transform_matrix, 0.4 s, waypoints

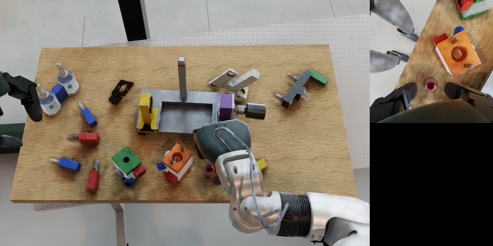R 269 -16 118, -12 25 -96, 90 43 0, 37, tips -27 55 124, -26 100 122, -53 37 50. L 281 262 248, -34 -58 -74, 92 -37 -13, 41, tips 20 56 120, 22 103 118, 49 35 46. Camera 1 3 803, 46 3 -89, 1 -100 -3
right matrix: -0.417 0.902 -0.115 0.269 0.866 0.432 0.250 -0.016 0.275 0.004 -0.961 0.118; gripper: 0.037; thumb: -0.027 0.055 0.124; index: -0.026 0.100 0.122; middle: -0.053 0.037 0.050
left matrix: 0.195 0.920 -0.341 0.281 0.723 -0.370 -0.583 0.262 -0.662 -0.133 -0.737 0.248; gripper: 0.041; thumb: 0.020 0.056 0.120; index: 0.022 0.103 0.118; middle: 0.049 0.035 0.046

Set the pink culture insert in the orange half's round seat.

right matrix: -0.410 0.905 -0.115 0.268 0.872 0.426 0.242 -0.015 0.268 -0.001 -0.963 0.104; gripper: 0.025; thumb: -0.027 0.057 0.124; index: -0.025 0.099 0.122
left matrix: 0.195 0.919 -0.342 0.281 0.724 -0.370 -0.582 0.262 -0.662 -0.134 -0.738 0.248; gripper: 0.045; index: 0.022 0.102 0.118
